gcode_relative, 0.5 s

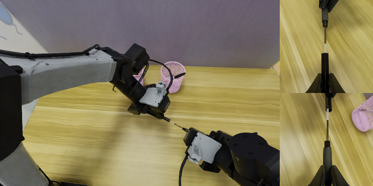R 190 -129 81, 63 46 -63, 78 -38 50, 9. L 250 -20 83, -32 -67 -67, -90 43 0, 10. Camera 59 -5 550, 49 10 -86, 10 -99 -6

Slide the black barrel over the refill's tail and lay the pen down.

T1 G91 G1 X1.0 Y-1.2 Z0.7 A-0.1 B-0.4 C-0.4 S3.7
T2 G91 G1 X-5.7 Y-10.8 Z-3.7 A1.1 B-0.9 C-0.8 S5.4
